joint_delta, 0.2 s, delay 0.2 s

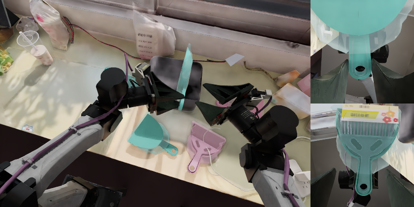R joints 4 81 45 26 -44 92, 370 -59 256, 66 74 -11, -18 1 -98, 82. L joints -11 81 45 27 49 -93, 335 13 255, 50 -86 -11, 20 0 98, 36. Camera 101 14 702, 41 12 -90, 28 -96 0

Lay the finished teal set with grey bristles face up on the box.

R511517505498492499501 L500502499500500500464
